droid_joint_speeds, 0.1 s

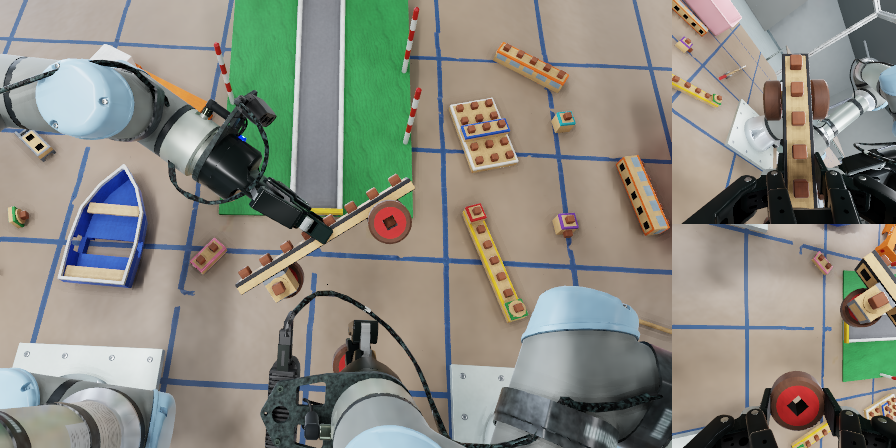R joints 158 -124 128 -106 -110 -25, 77 -70 277, 38 7 -92, 93 0 38, 52. L joints -95 -83 -118 -126 28 88, 237 -23 307, -46 -85 -25, -52 3 85, 32. Camera -4 -44 900, 39 1 -92, 5 -100 1

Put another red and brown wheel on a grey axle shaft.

[0.10, 0.13, -0.15, 0.07, -0.09, 0.21, 0.86, 0.00, 0.00, 0.00, 0.00, 0.00, 0.00, 1.00]
